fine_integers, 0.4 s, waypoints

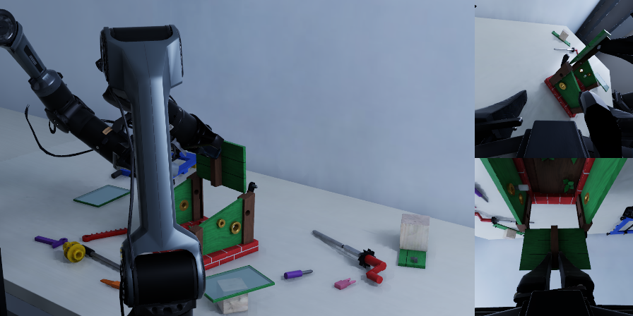R 384 -37 176, 77 -12 -63, 14 99 -1, 14. L 391 116 92, 27 -81 -51, -70 -53 47, 100. Camera -577 -894 577, 73 61 -31, 64 -77 0
38443,-3703,17587,1583,22467,-893,1383,39064,11613,9229,20895,-7255,7638,9954

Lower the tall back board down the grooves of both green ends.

38300,-4064,15891,1886,22518,-977,0,39049,11617,9218,20897,-7263,7637,9980
